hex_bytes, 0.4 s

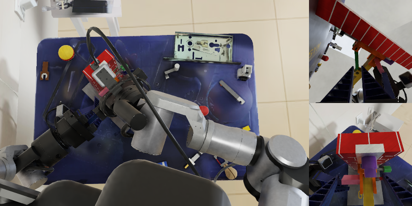R -120 996 233, -47 74 47, 71 0 70, 94. L -136 1052 189, 77 -8 63, -41 -83 39, 18. Camera 1166, 0 98 18, 100 0 0

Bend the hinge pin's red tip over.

7FF7F78008058187EC5AE800800800800800800D4F
